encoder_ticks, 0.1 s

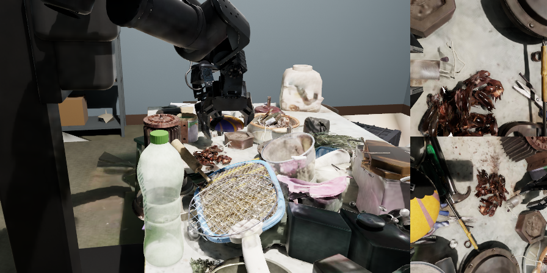R joints -12 -87 34 -126 -33 28 45, 334 -281 202, 9 50 -86, 98 -17 0, 87. L joints -78 29 -116 -103 82 41 16, 367 32 61, 18 -31 -93, -94 -34 -7, 38. Camera 133 -1102 476, 16 92 -34, 99 -17 1
1912,1060,2439,618,1667,2366,2557,87,1163,2377,728,881,2981,2514,2231,38

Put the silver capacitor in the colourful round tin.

1912,1060,2439,618,1667,2366,2557,46,1161,2345,729,901,3004,2543,2249,39
